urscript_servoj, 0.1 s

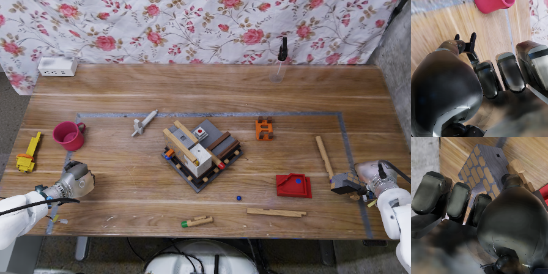R joints -95 -63 32 -126 -44 -14 48, 451 -465 157, 2 -12 -99, -97 25 -5, 22, tips 3 -156 237, 3 -188 239, 9 -150 145, 31 -152 139, 49 -153 126. L joints 84 69 -12 -108 100 -29 10, 489 421 66, 50 46 -73, 67 -74 0, 5, tips -28 164 220, -29 180 219, -17 159 128, 3 163 122, 21 171 111. Camera 109 -12 1041, 49 1 -87, 2 -100 0
servoj([-1.6526, -1.0978, 0.5529, -2.2058, -0.7685, -0.2401, 0.8376]) # right
rq_move(197) # right
set_thumb([0.003, -0.156, 0.237]) # right
set_index([0.003, -0.188, 0.239]) # right
set_middle([0.009, -0.150, 0.145]) # right
set_ring([0.031, -0.152, 0.139]) # right
set_little([0.049, -0.153, 0.126]) # right
servoj([1.4680, 1.2001, -0.2135, -1.8776, 1.7505, -0.5082, 0.1809]) # left
rq_move(242) # left
set_thumb([-0.028, 0.164, 0.220]) # left
set_index([-0.029, 0.180, 0.219]) # left
set_middle([-0.017, 0.159, 0.128]) # left
set_ring([0.003, 0.163, 0.122]) # left
set_little([0.021, 0.171, 0.111]) # left

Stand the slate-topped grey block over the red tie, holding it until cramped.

servoj([-1.4988, -1.1532, 0.4638, -2.1273, -0.5860, -0.2974, 0.9059]) # right
rq_move(255) # right
set_index([0.003, -0.187, 0.239]) # right
rq_move(255) # left
set_index([-0.028, 0.180, 0.219]) # left
